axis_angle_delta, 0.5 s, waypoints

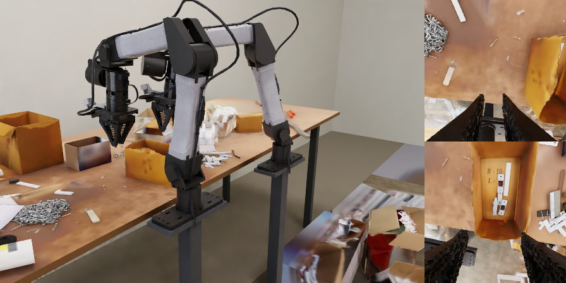R 214 83 175, 15 7 -99, 19 -98 -5, 70. L 250 248 156, 8 2 -100, 16 -99 -1, 26. Camera -580 854 454, 60 -74 -29, -78 -63 0

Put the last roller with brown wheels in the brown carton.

right position: 0.5 -0.7 0.2; rotation: -0.89 -0.34 -0.30 3.2; gripper: 7.0
left position: 0.0 0.0 0.0; rotation: -0.05 0.86 -0.51 0.1; gripper: 2.6
